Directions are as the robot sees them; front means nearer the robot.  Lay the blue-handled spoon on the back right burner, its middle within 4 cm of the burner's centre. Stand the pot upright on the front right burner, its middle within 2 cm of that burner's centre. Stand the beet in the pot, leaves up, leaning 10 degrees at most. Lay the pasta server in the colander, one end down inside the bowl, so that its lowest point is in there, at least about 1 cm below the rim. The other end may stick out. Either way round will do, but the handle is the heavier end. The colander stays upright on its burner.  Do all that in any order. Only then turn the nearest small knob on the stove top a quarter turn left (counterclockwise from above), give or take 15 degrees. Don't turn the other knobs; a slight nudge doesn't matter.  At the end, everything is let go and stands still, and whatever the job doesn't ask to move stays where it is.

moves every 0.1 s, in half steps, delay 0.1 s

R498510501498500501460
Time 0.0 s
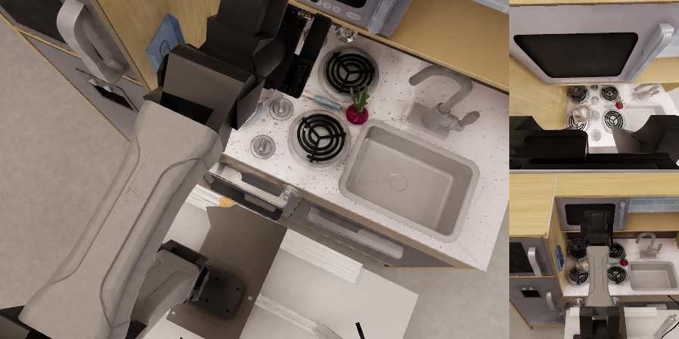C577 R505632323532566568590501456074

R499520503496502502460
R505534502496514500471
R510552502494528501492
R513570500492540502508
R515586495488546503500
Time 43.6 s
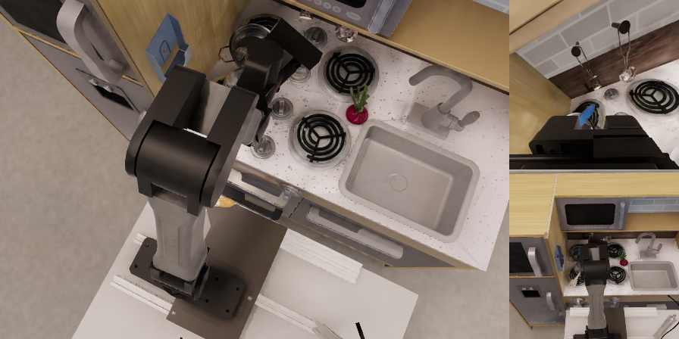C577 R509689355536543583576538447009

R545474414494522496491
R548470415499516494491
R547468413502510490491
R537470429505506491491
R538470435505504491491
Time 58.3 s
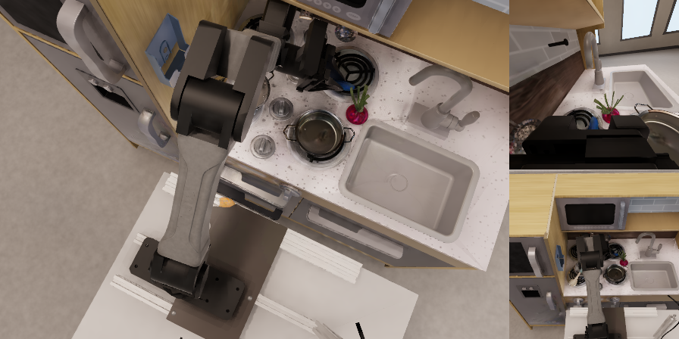C577 R547697345595525481477515404016

R541506516490492498490
R539508512485490501490
R531518500479492503490
R528520502482490504490
R527520505486490502490
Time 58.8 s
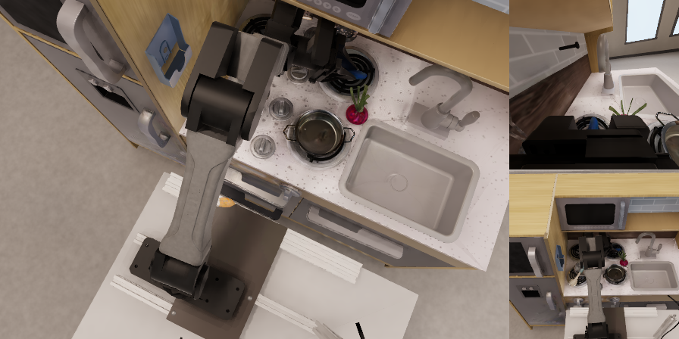C577 R552696350597520486483516403015

R527520505487490502490
R521520501487490504490
R518516500487492502490
R521510501491492500490
R518512496491494500490
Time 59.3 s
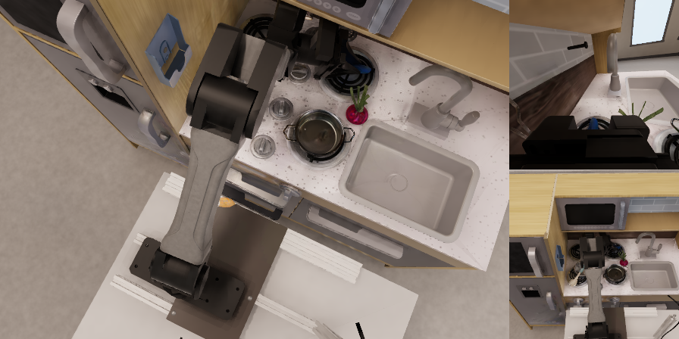C577 R554696354598517491488517402015

R515514490488496503490
R514514487488498503490
R513514485493500503490
R513514485493500503490
R514514487495500503490
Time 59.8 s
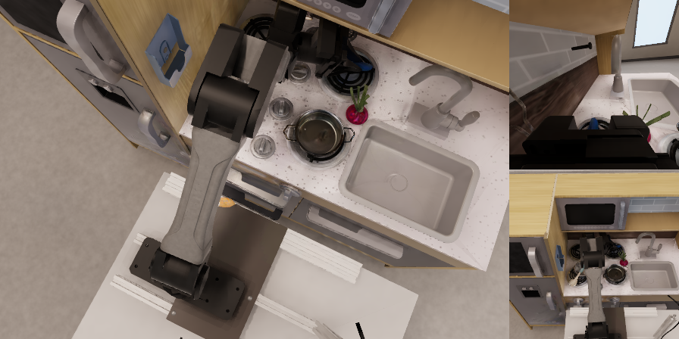C577 R555696354598517493490514402015

R512514488495500503490
R511514486
R506510488
R501508493
R496504497
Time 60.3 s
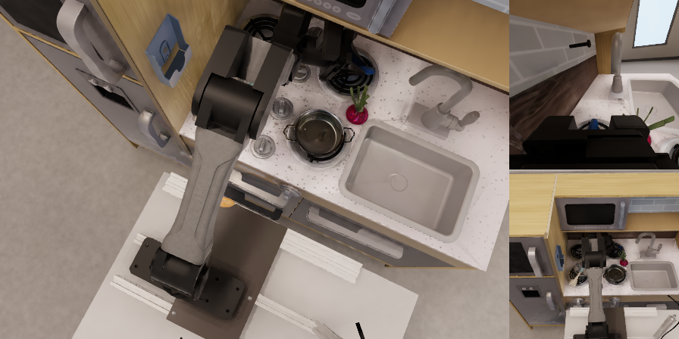C577 R557697352598517491489512401015

R494502501
R494502501
R494502501
R494502501
R494502501
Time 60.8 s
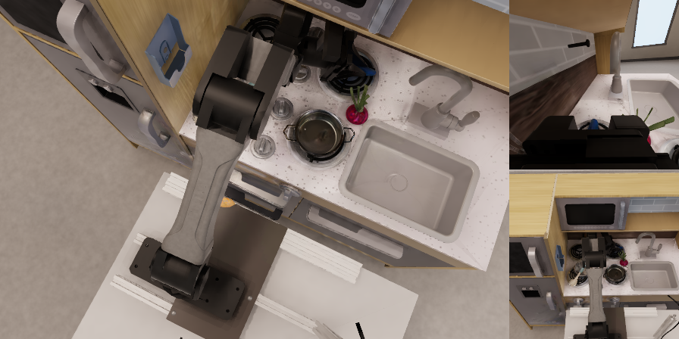C577 R557697352598517491489512401015

R495500503
R497498504
hold
R499498503500500500517
R500498500500500500517
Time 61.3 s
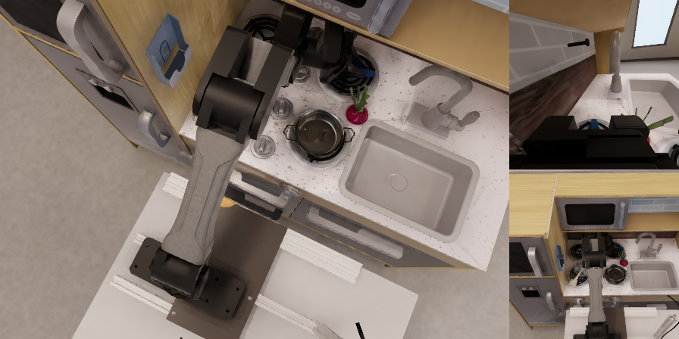C577 R557698352598517491489512401025

R501498502500500500515
hold
hold
R501496502
R501496502
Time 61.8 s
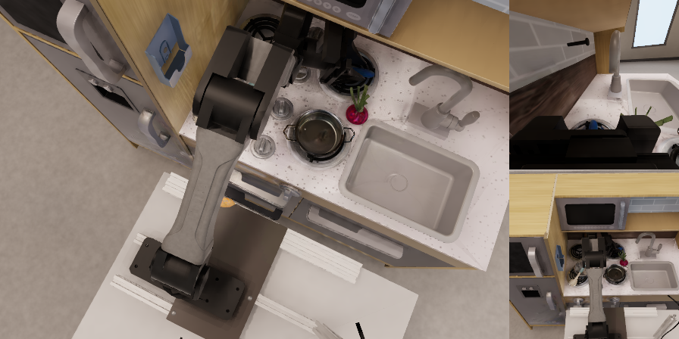C577 R557698352598517491489511401031

R501496502
R501496502
R501498502
R501496502
R501496502
hold
R501496502
R501498502
R501498502
R501496502
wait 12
R494470510507502497500
R486442518513502494500
R474436519512504492500
R462426518512506488500
R458456509502508486500
R457494494489510486500
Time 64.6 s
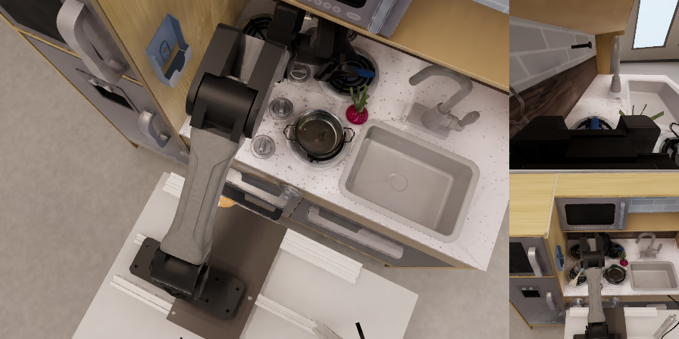C577 R551694354599515491489511401031

R464468491490502485500
R470440488492494484500
R463446465480484487500
R455444453472476487500
R453448458472468489500
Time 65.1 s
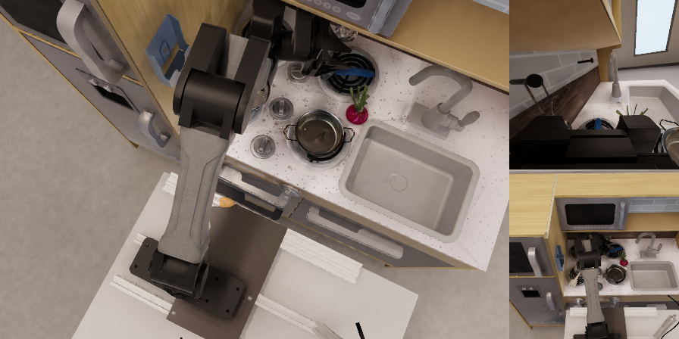C577 R545686351600503498498515401031

R452460465471462492500
R467472465477462498500
R484474463486462502500
R488472470498460505500
R490472478505458506500
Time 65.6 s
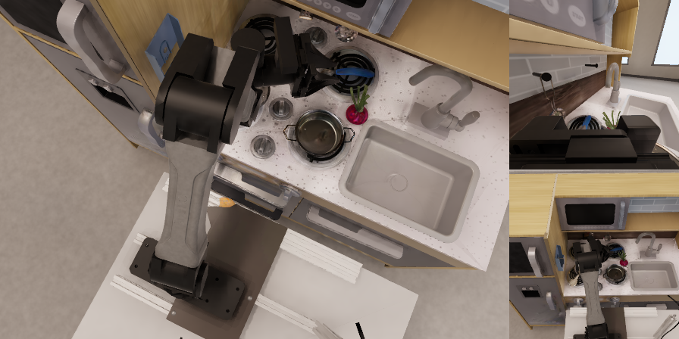C577 R539684342598505519519501402031

R489480477508454507500
R484486477508450507500
R483488475503448507500
R484486477498446505500
R489486477495446507500
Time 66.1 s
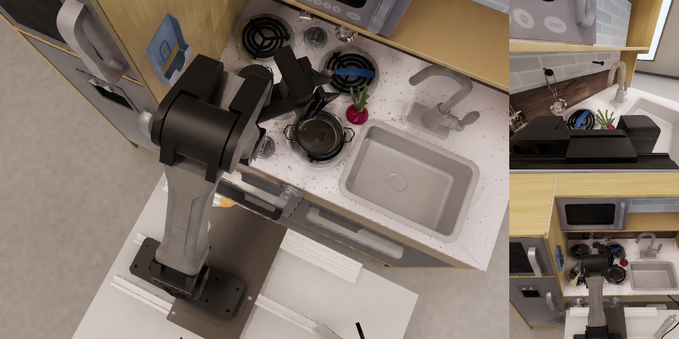C577 R537684334589511545545502411031

R493488477491446509500
R499488476491446509500
R500490478491446509500
R513476489492446506500
R521460501494444501500
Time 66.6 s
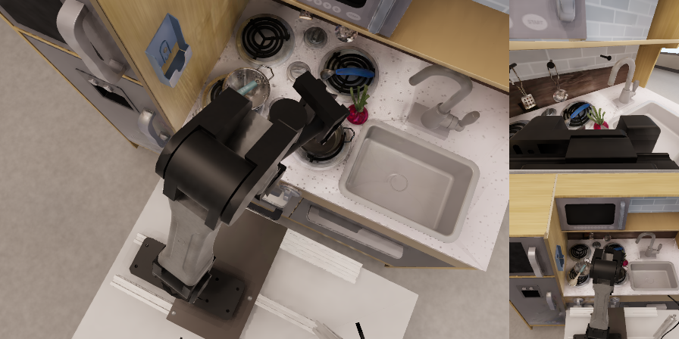C577 R541684326572524565567501426031

R512464506497452499500
R502468514503462496500
R491482513500470500500
R493486508500480500500
R502480504501486497500
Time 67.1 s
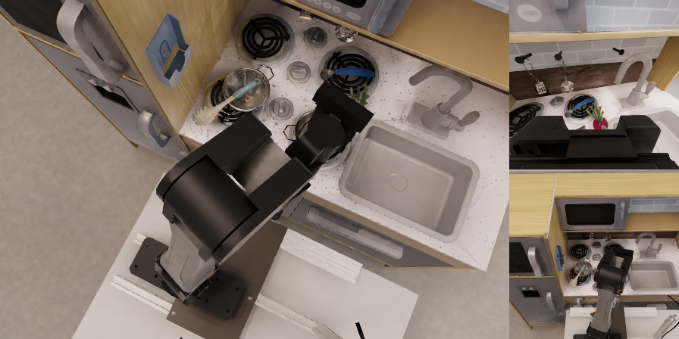C577 R542686325555532577581502441031

R505478502503488496500
R508482498501490497500
R510484497501490497500
R511482499502492495500
R510476502504494494500
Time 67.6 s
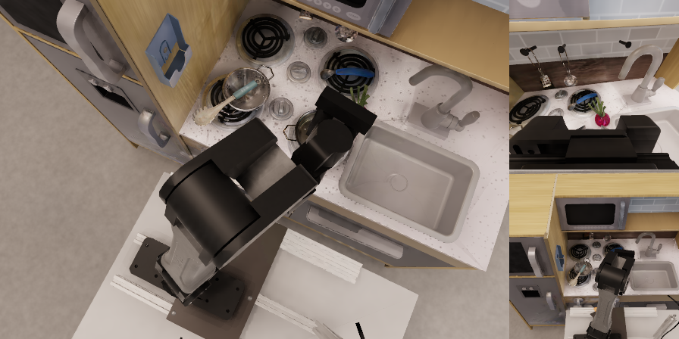C577 R541687323549535580584503446031

R509476505504496494500
R511476504504498494500
R512474503504500494500
R512476503504500494500
R512478503505500496500
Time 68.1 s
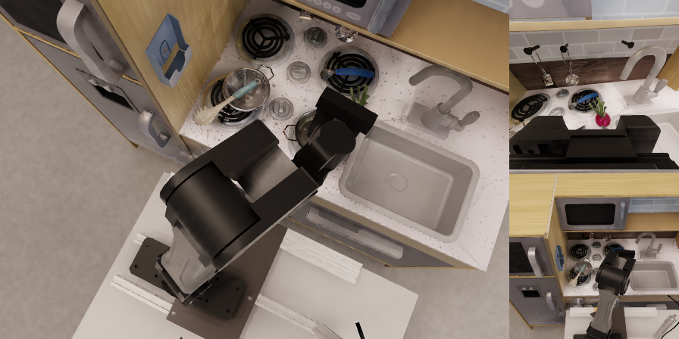C577 R541686324548534581585502448031

R508484503
R504492500
hold
hold
hold
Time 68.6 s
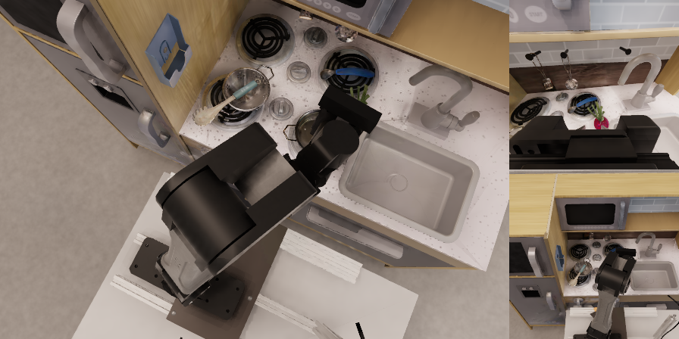C577 R543684324548532581586502448031

R496512497496500502540
R496522495495500504540
R504536505494494505528
R513548514490488507507
R521562521488482508500
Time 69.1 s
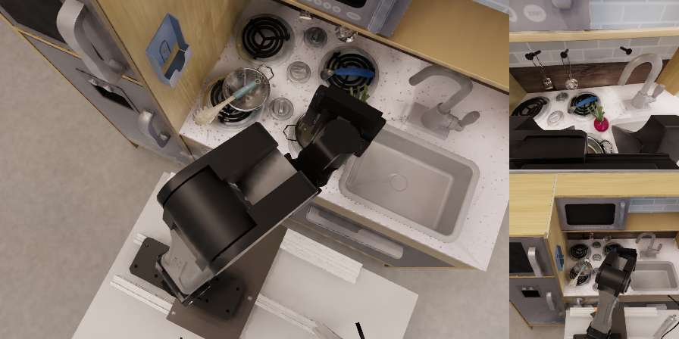C577 R544685325547533582587502450074

R518572523486480509500
R508566530489484505500
R499556534491488504500
R492550533491492504500
R488544526494494505500
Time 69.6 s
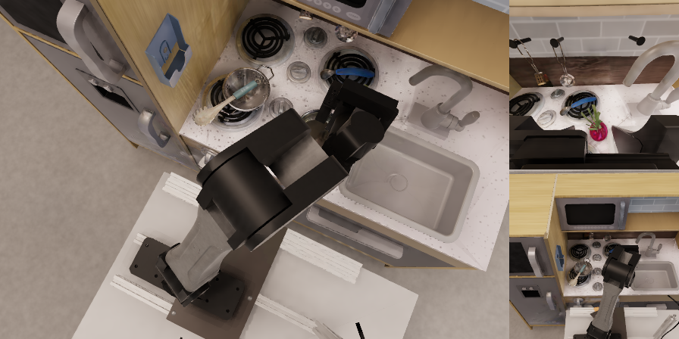C577 R550692330540537584590501456074

R490536520495496504500
R493534512495498504500
R497528512
R497526512497498504500
R497528512
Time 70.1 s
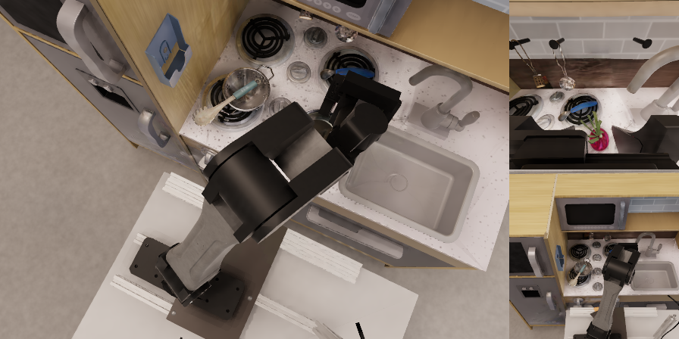C577 R552691334540535585591500457074

R496532511495498504500
R494532510496498506500
R490536507496498506500
R486538502495498507500
R483540502495498507500
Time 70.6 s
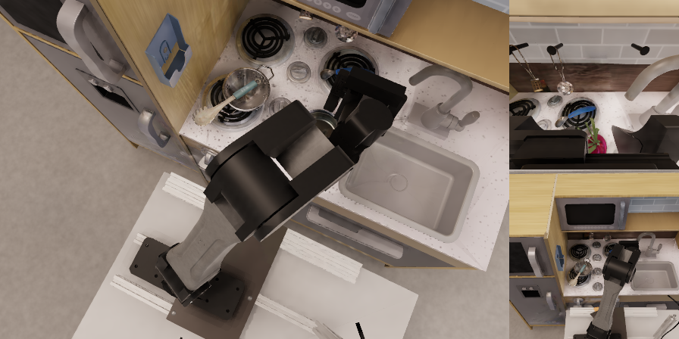C577 R553690335540534585590499457074

R484538503495498507500
R483538502495498507500
R486530502496500506500
R490516503
R496506502
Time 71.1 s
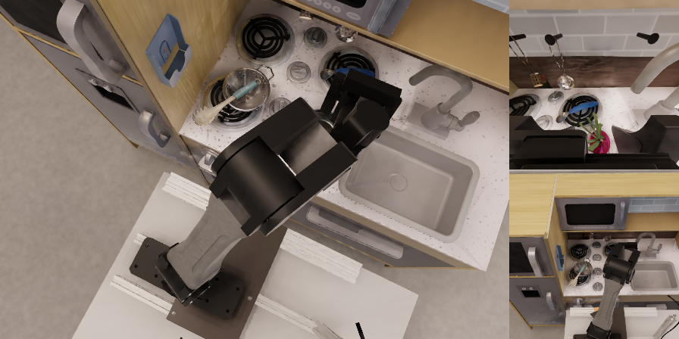C577 R551694335538537585591501459074

hold
hold
hold
hold
hold
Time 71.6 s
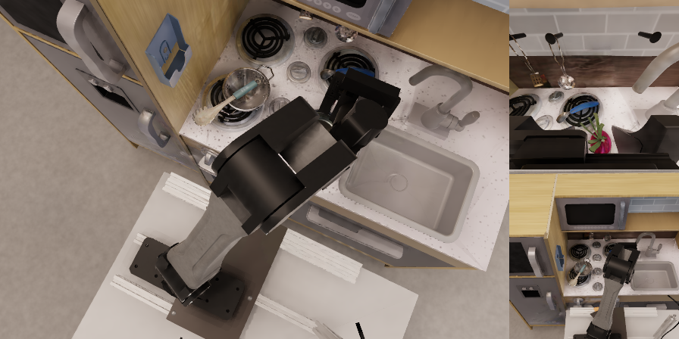C577 R551694336539537584591501458074

hold
hold
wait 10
R497502499498498501495
R499502498498498501495
R499502498500498500495
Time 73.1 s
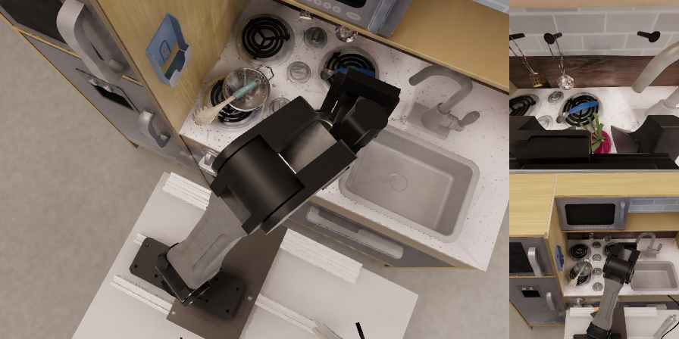C577 R551694336539537584591501458067

R497502499500498500495
R497502499498498501495
R497502499500498500495
R499500498500500500495
R500500500500500500495
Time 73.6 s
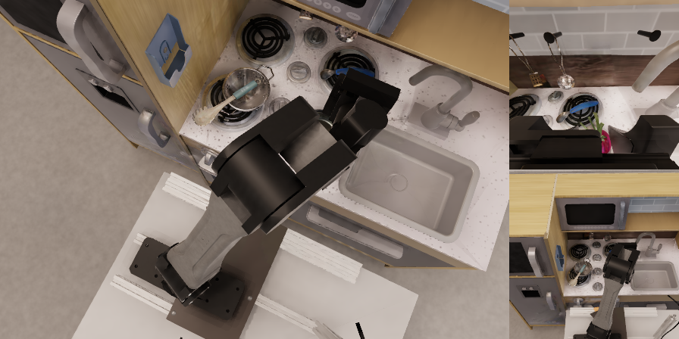C577 R551694335539538584591501458052

R500500500500500500495
R500500500500500500495
R500500500500500500495
R500500500500500500495
R500500500500500500495
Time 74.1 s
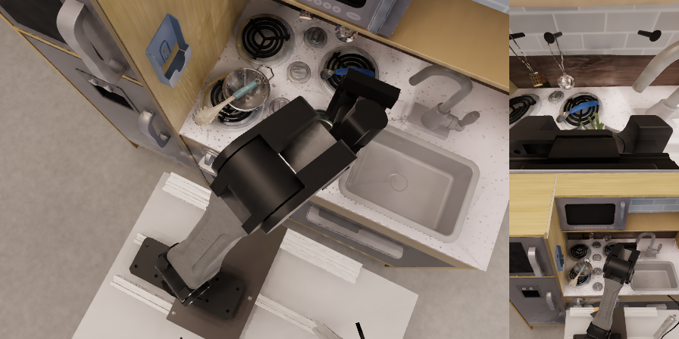C577 R551694335539538584591501458039

R500500500500500500495
R500500500500500500495
R500500500500500500495
R500500500500500500495
R500500500500500500495
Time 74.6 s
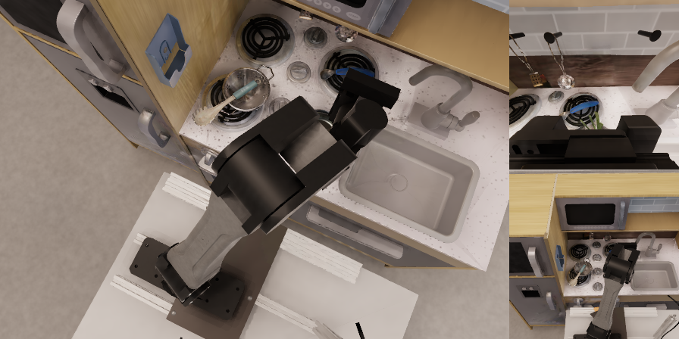C577 R551694336539537584591502458029

R500500500500500500495
R500500500500500500495
R500500500500500500495
R500500500500500500495
R500500500500500500495
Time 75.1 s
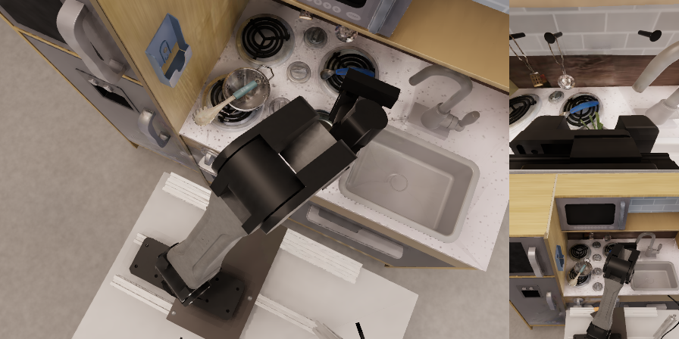C577 R551694336539537584591502458027

R500500500500500500508
hold
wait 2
R495494494
R490488489499500498500
R488478488
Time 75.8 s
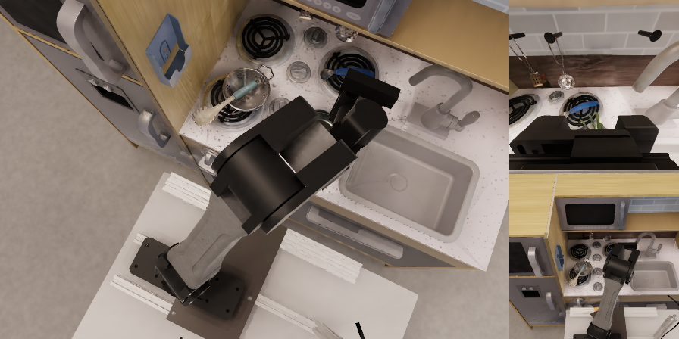C577 R551694335539537584591501458027

R488468488498498496500
R498454486
R506440484504498494500
R501416479506498490500
R495398476506498490500
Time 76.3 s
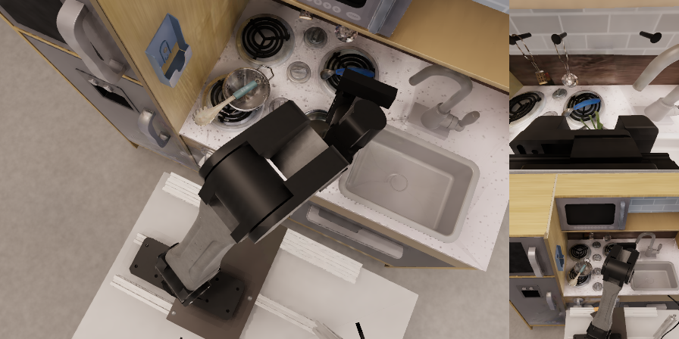C577 R548691332537540584591502459028

R484394468506500488500
R475394466506500488500
R453422463503502492500
R441448464503504496500
R448466472
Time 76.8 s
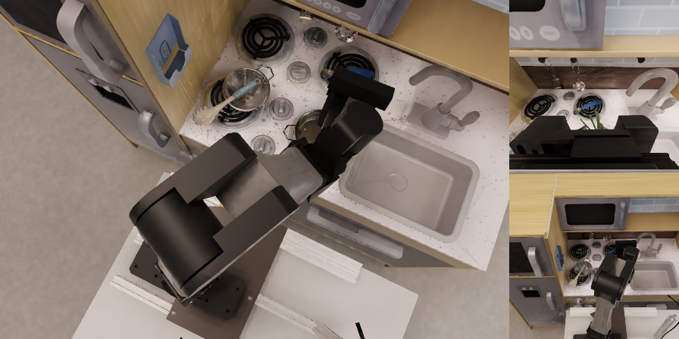C577 R540677325537539584592500460028

R452482479504506498500
R459490484505506497500
R464492484505506497500
R474486488507506497500
R489486496506506495500
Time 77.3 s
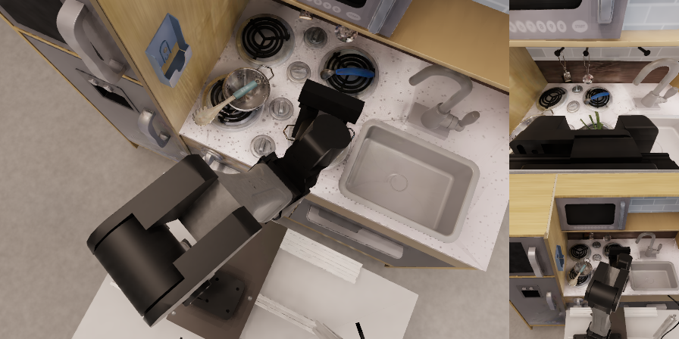C577 R530680321536540584592501460028

R498490501506506495500
R502494504505506497500
R500504500
R497514499
R496520500
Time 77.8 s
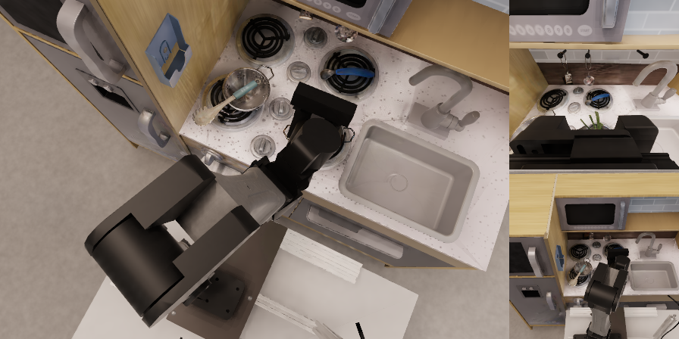C577 R529679322538537585591500459028

R496516500
R497510499
hold
hold
hold
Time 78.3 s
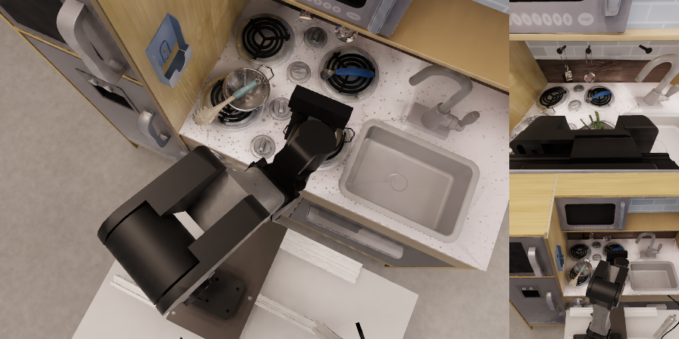C577 R528682322538538585591501459028

hold
hold
hold
hold
hold
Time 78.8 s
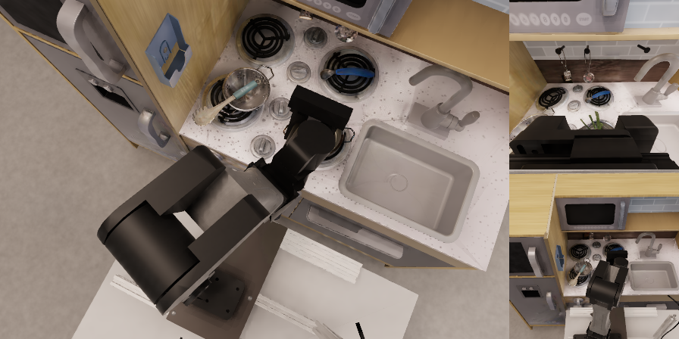C577 R528682322539538584590501457028

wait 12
R500502500498498501500
R499508498496498502500
R499516498
R501526497
R501530497496500502500
R496536495495500504500
R494532496
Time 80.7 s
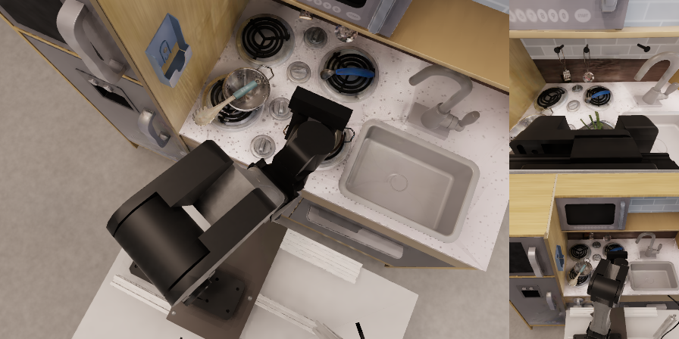C577 R529684322540537584590501457028

R495532498
R495530498
R497528499496500502500
R500524500498502501500
R502520499
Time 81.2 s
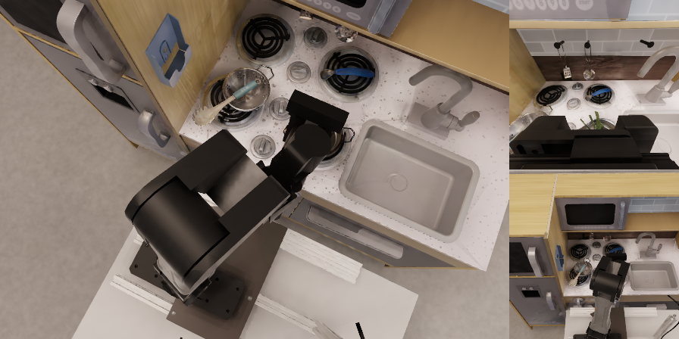C577 R528687323539536585591500458028

R500520496
R500516496
R500514496
R500514496
R500514496
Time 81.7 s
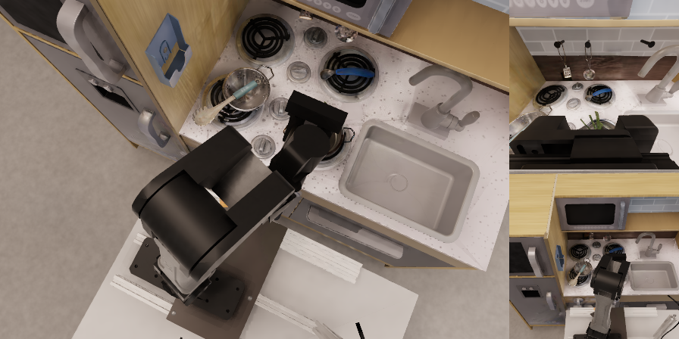C577 R528688323539536585591500458027

R501512497
R501506497
R502502499
hold
hold
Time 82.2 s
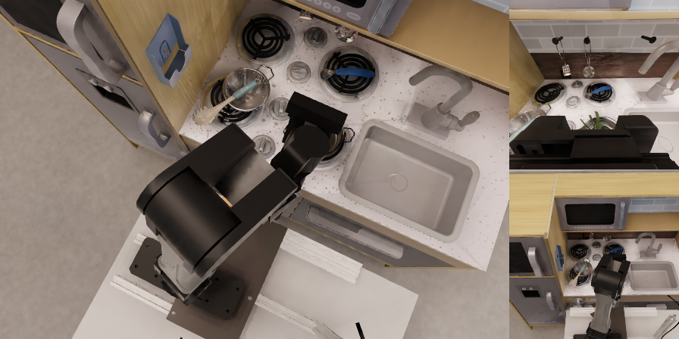C577 R528689322539538584590501457027

R500500500500500500540
R501500502500500500540
R500500500500500500534
R500500500500500500512
hold
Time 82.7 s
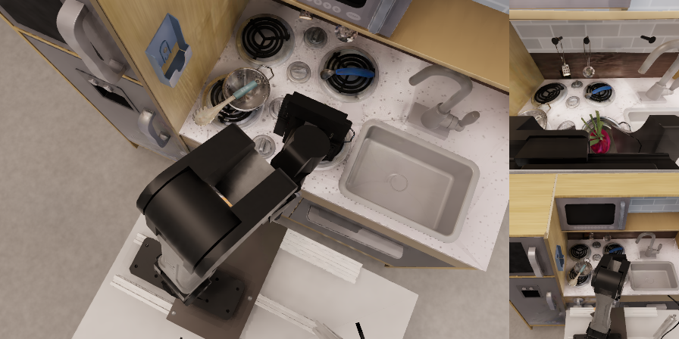C577 R528689322539538584590501457072

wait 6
R504496498502498499500
R506490495501496497500
R493484477
R479476461501494497500
R470462443503496496500
R470450439504496494500
R471440463494494492500
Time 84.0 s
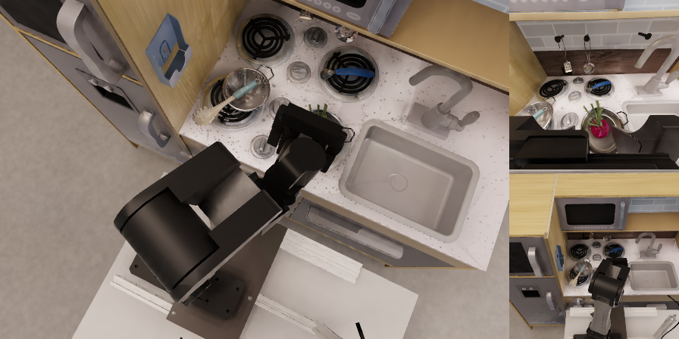C577 R523686312539542582590503456072

R471434490487492491500
R463440511481492493500
R462448523480492496500
R462456527477494498500
R462464527475496499500
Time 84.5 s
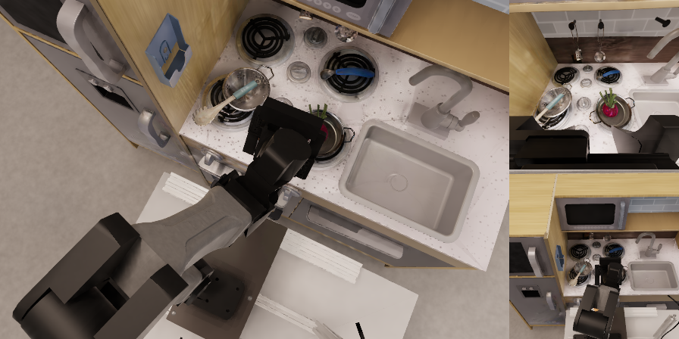C577 R510684310528560575593503463072

R465472528476496501500
R473476526480500501500
R480480523483502502500
R493484519489502501500
R494490514491502500500
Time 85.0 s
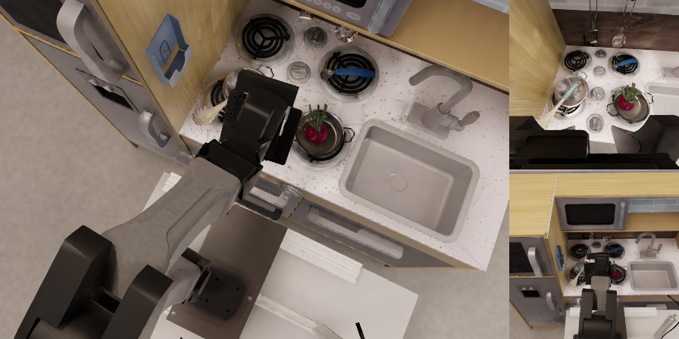C577 R500685312521576562594501467072

R493490512493502499500
R489490514494500501500
R493490512496500500500
R494488514496500502500
R494488514496500502500
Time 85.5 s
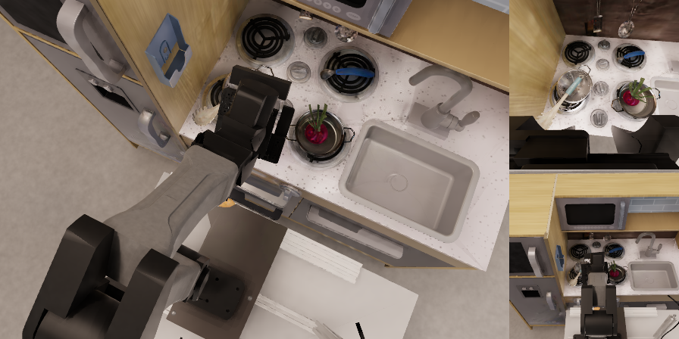C577 R497687311518581556595501468072

R492488515496500502500
R494486516
R499484516
R503482516
R505482515
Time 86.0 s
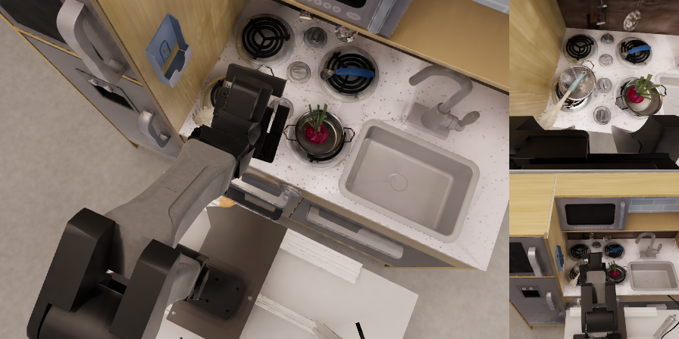C577 R495688311517583553595501468072

R505482515
R505486515
R502492508
R502496504
hold
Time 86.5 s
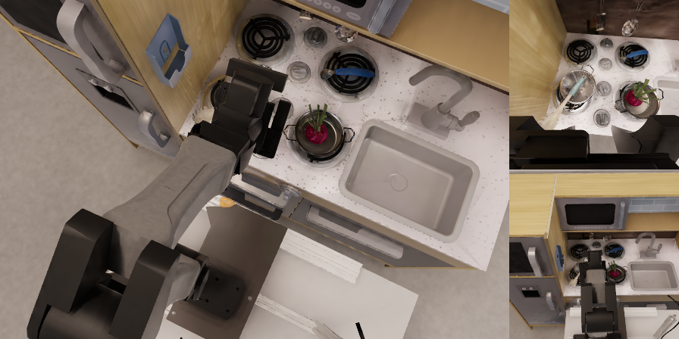C577 R496686313518582555595501468072

hold
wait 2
R498506510498498501460
R497512521497498499460
R492520526496496500460
R492524524496498500469
